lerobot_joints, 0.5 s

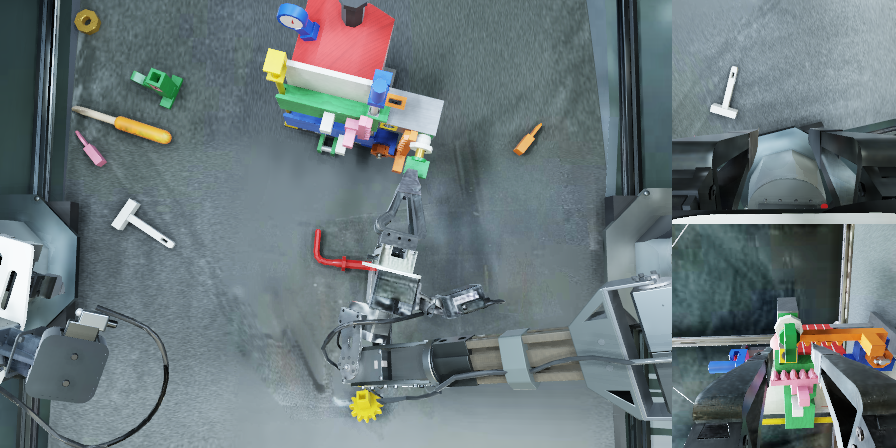R joints 15 39 3 -69 113 -134, 94 -83 158, 96 -27 1, 1 -1 -100, 29. L joints -17 -32 34 1 88 -1, -44 294 220, 0 -1 -100, -96 28 0, 37. Camera 2 -2 719, 8 1 -100, -1 -100 -1
{"right_j1.pos": 15.5, "right_j2.pos": 39.2, "right_j3.pos": 3.0, "right_j4.pos": -68.6, "right_j5.pos": 112.6, "right_j6.pos": -134.0, "right_grip.pos": 48, "left_j1.pos": -17.2, "left_j2.pos": -32.2, "left_j3.pos": 34.0, "left_j4.pos": 0.8, "left_j5.pos": 87.8, "left_j6.pos": -1.2, "left_grip.pos": 61}

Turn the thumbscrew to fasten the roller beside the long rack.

{"right_j1.pos": 14.6, "right_j2.pos": 38.0, "right_j3.pos": 4.6, "right_j4.pos": -69.2, "right_j5.pos": 111.6, "right_j6.pos": -133.1, "right_grip.pos": 49, "left_j1.pos": -17.2, "left_j2.pos": -32.2, "left_j3.pos": 34.0, "left_j4.pos": 0.8, "left_j5.pos": 87.8, "left_j6.pos": -1.2, "left_grip.pos": 62}
